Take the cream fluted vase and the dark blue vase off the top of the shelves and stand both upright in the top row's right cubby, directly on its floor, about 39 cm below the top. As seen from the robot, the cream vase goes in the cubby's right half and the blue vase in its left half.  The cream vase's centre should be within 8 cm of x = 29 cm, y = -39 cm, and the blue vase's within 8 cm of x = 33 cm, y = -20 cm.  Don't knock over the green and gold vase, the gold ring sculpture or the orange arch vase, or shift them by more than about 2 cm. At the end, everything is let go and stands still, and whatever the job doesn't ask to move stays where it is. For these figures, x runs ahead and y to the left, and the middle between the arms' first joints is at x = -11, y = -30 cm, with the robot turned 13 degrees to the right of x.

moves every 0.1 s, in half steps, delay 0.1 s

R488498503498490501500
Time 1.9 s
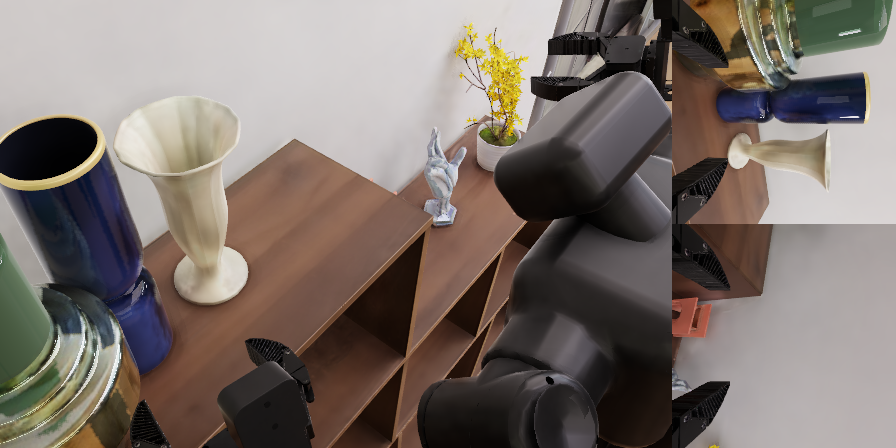C547 R571635461414527542544499590106e665670404 L461635329442528577580502560105e551659243

R474496507498482504500
R445496503497470507500
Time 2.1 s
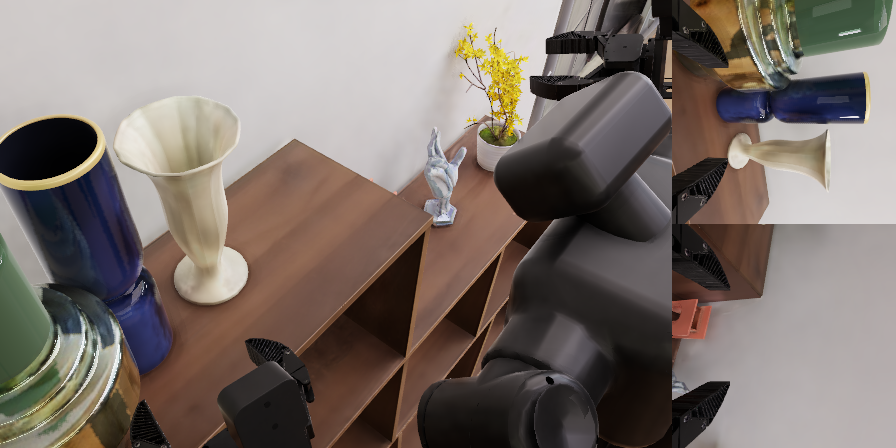C547 R569635462411527537538500592106e663671408 L461635329442528577580502560105e551659243

R422500496496460509500e480504555
R391506480499454510500e479502550
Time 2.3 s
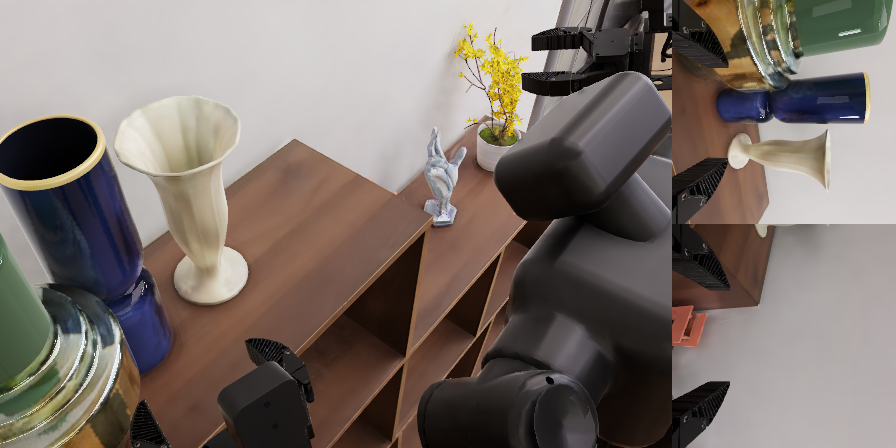C547 R562634463406524525526501597106e661671414 L461635329442528577580502560105e551659243

R371520466499454510500
R362524446498458508500
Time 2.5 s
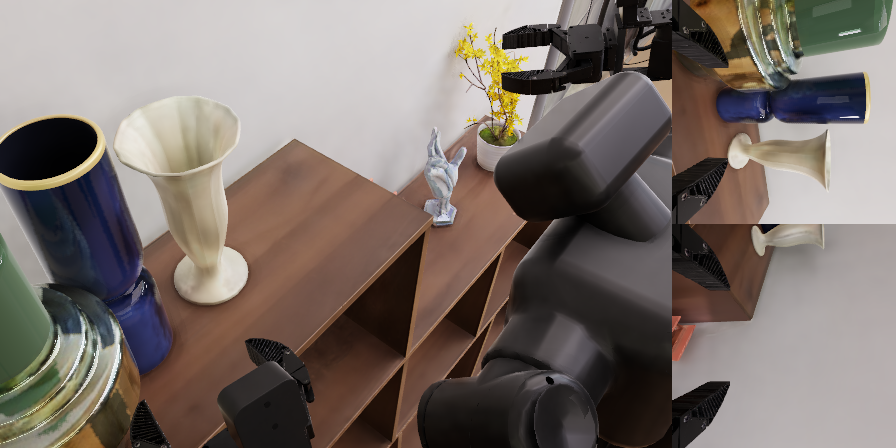C547 R549635461403520511511501599106e658672419 L461635329442528577580502560105e551659243

R365524437498464508500
R372522426499470505500
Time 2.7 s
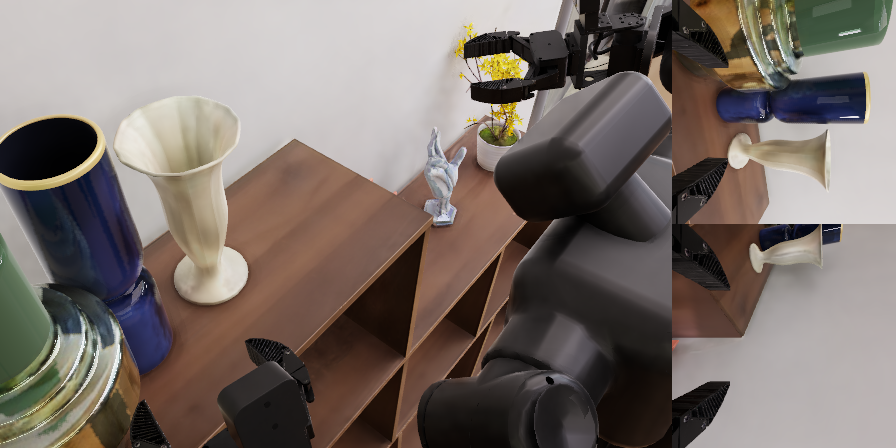C547 R536637455401517499499501600106e654672426 L461635329442528577580502560105e551659243

R377520418499474503500
R384514409501478502500
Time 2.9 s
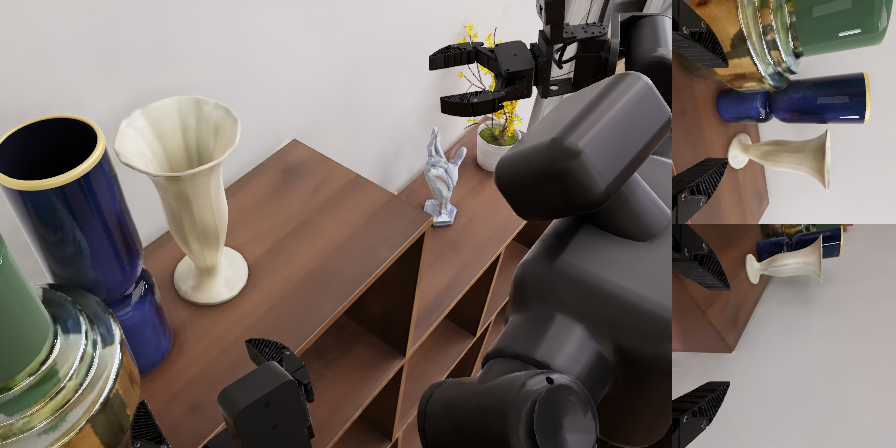C547 R523639448402516491491501600106e650671432 L461635329442528577580502560105e551659243

R391512402501480502500
R397504392500482500500
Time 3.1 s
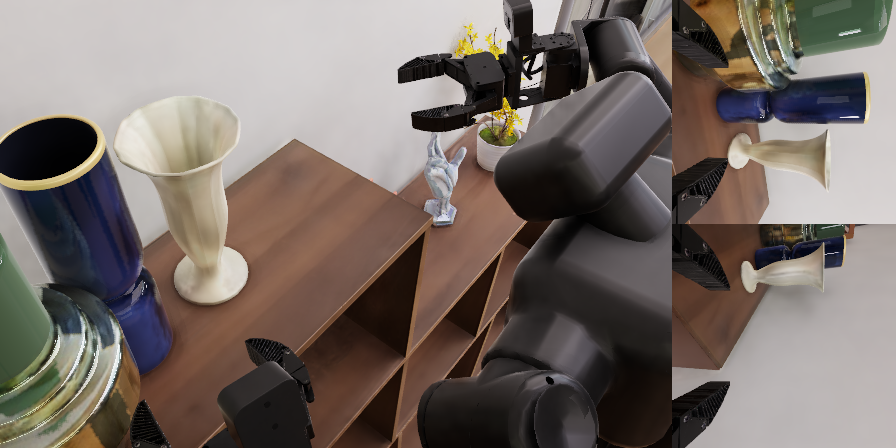C547 R512640439402515485485500599106e645669440 L461635329442528577580502560105e551659243

R401500392501484497500
R405490387502484496500
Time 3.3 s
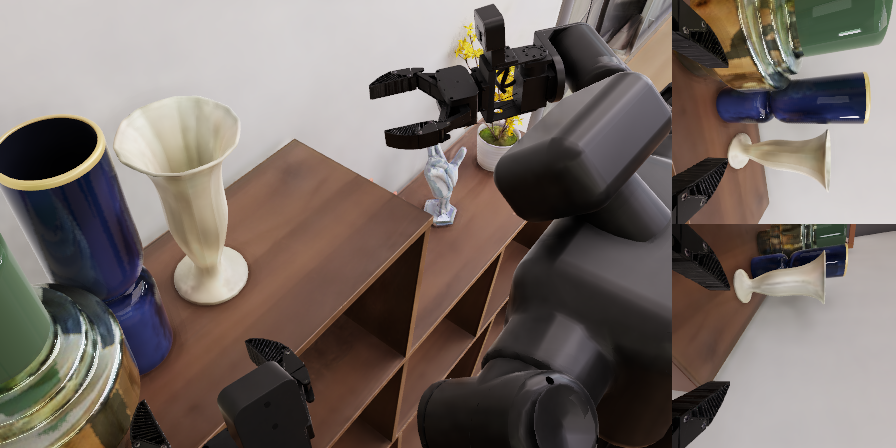C547 R501640429403515481481501598106e636666449 L461635329442528577580502560105e551659243

R408484388504486495500
R407474383503484493500e318492543
